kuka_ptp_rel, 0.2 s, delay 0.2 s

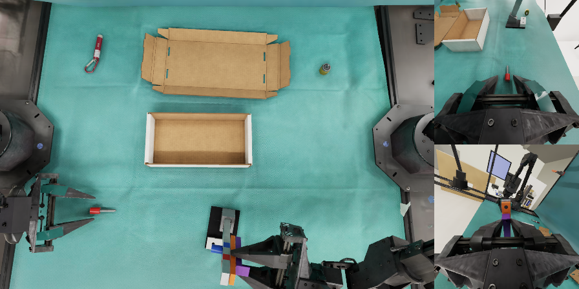R joints 50 23 32 -116 72 125, -227 -36 149, 16 99 -2, 90 -14 41, 20. L joints -82 7 72 -92 -57 14, -143 274 29, 3 -84 -54, -100 -3 -2, 40. Camera -130 9 684, 20 -2 -98, 1 -100 2

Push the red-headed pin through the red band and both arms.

R: GRIP(0.0)
L: PTP_REL {A1 0.50, A2 1.78, A3 -0.10, A4 1.68, A5 0.06, A6 -2.09}
L: GRIP(39.6)
